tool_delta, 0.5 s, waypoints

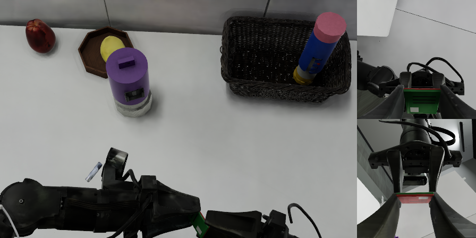R 43 610 112, -93 -15 32, 25 -92 30, 33. L 12 608 133, 96 28 6, 26 -92 30, 33. Camera 951, 0 91 41, 100 0 0

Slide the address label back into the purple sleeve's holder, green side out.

R500501500500500500517 L500500500500500500492
